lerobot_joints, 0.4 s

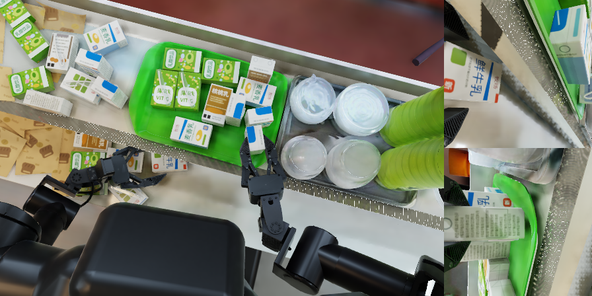R joints -23 -60 91 -123 139 11 54, 319 -95 213, 84 35 -42, -38 92 0, 38. L joints 19 20 -4 -56 -4 -44 -46, 222 155 31, 46 -77 -43, -86 -51 0, 81. Camera 165 -42 1144, 12 3 -99, 25 -97 0
{"right_j1.pos": -23.5, "right_j2.pos": -60.1, "right_j3.pos": 91.3, "right_j4.pos": -123.3, "right_j5.pos": 139.4, "right_j6.pos": 11.3, "right_j7.pos": 53.5, "right_grip.pos": 37, "left_j1.pos": 18.7, "left_j2.pos": 19.6, "left_j3.pos": -3.7, "left_j4.pos": -56.3, "left_j5.pos": -4.2, "left_j6.pos": -43.6, "left_j7.pos": -46.3, "left_grip.pos": 79}

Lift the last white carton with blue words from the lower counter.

{"right_j1.pos": -23.1, "right_j2.pos": -59.2, "right_j3.pos": 91.3, "right_j4.pos": -121.3, "right_j5.pos": 140.0, "right_j6.pos": 12.5, "right_j7.pos": 53.1, "right_grip.pos": 26, "left_j1.pos": 17.8, "left_j2.pos": 19.0, "left_j3.pos": -4.1, "left_j4.pos": -55.3, "left_j5.pos": -4.7, "left_j6.pos": -43.4, "left_j7.pos": -45.9, "left_grip.pos": 51}
